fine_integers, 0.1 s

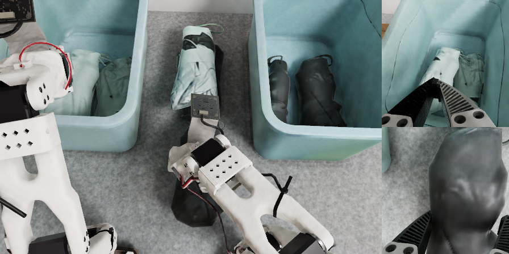R 147 -10 66, 21 15 -97, -5 -99 -16, 63. L 237 156 232, 73 16 -66, 17 -98 -5, 0. Camera 1 -2 563, 40 -1 -92, 0 -100 1
14665,-1014,6589,-29668,1029,-3084,6286,23657,15607,23248,-27605,-1998,-12303,0

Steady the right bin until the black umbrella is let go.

14484,-734,8144,-29549,1023,-3195,3992,23662,15608,23269,-27608,-2006,-12302,0
